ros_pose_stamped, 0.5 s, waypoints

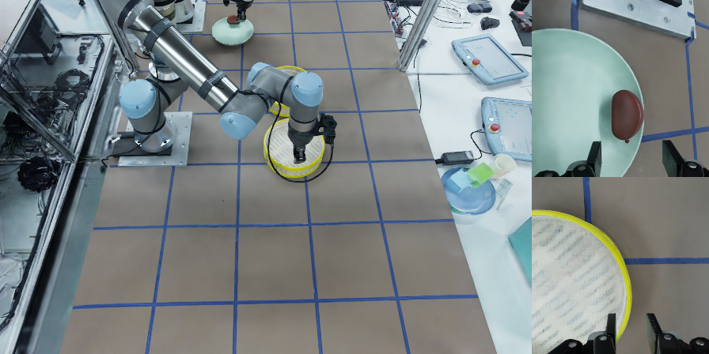R 509 -544 135, 0 0 -100, 0 -100 0, 30. L 302 257 100, -25 51 -82, 1 85 53, 55. Camera 403 -1102 1009, 0 48 -87, 100 -2 -1
right_pose: {position: {x: 0.5094, y: -0.5442, z: 0.1349}, orientation: {x: -1.000, y: 0.002, z: 0.001, w: 0.001}}
right_gripper: {position: 0.0302}
left_pose: {position: {x: 0.3019, y: 0.2569, z: 0.0998}, orientation: {x: 0.028, y: -0.954, z: -0.273, w: 0.122}}
left_gripper: {position: 0.0551}

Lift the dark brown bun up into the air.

right_pose: {position: {x: 0.5091, y: -0.5438, z: 0.1350}, orientation: {x: -1.000, y: 0.002, z: 0.004, w: 0.000}}
right_gripper: {position: 0.0300}
left_pose: {position: {x: 0.2990, y: 0.2621, z: 0.0964}, orientation: {x: 0.024, y: -0.953, z: -0.276, w: 0.122}}
left_gripper: {position: 0.0553}
